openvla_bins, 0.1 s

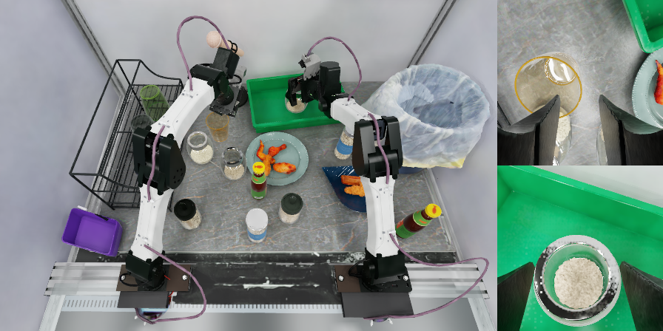R 183 -282 1044, -45 -49 75, 87 -43 24, 87. L -71 -176 935, 14 1 99, 94 32 -14, 37. Camera 860, -3 -50 -87

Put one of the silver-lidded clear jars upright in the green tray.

128 128 128 128 128 128 255 128 128 128 128 128 128 104
